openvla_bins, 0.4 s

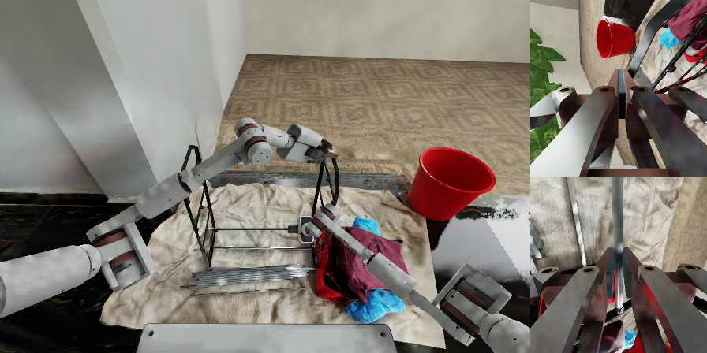R 139 211 1008, 2 20 98, -1 -98 20, 9. L 194 -63 725, 74 10 67, -48 77 41, 0. Base. Camera 1029, 0 -71 -71

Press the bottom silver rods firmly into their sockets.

130 128 129 128 129 127 72 128 128 128 128 128 128 0 128 128 128
